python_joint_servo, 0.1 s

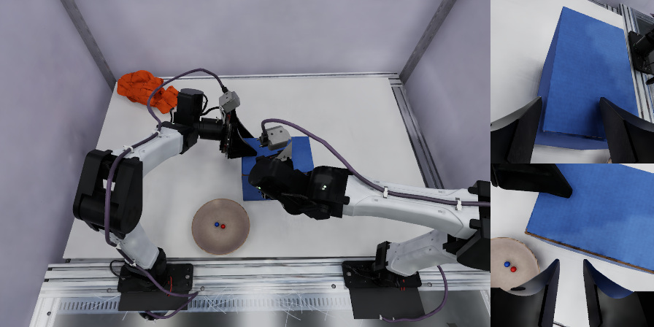R joints 70 82 69 -38 40 38, 205 -4 200, 77 25 -59, 30 -95 -1, 24. L joints -18 98 62 0 68 12, 319 37 179, 0 -98 -20, -93 -8 36, 65. Camera -137 47 855, 50 1 -86, -1 -100 -2
right.servo_j([1.223, 1.425, 1.202, -0.669, 0.701, 0.663])
right.gripper.move(0.024)
left.servo_j([-0.314, 1.708, 1.080, -0.002, 1.193, 0.216])
left.gripper.move(0.065)

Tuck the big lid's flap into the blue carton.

right.servo_j([1.264, 1.203, 1.013, -0.547, 0.724, 0.505])
right.gripper.move(0.064)
left.servo_j([-0.315, 1.678, 1.053, 0.035, 1.190, 0.273])
left.gripper.move(0.064)
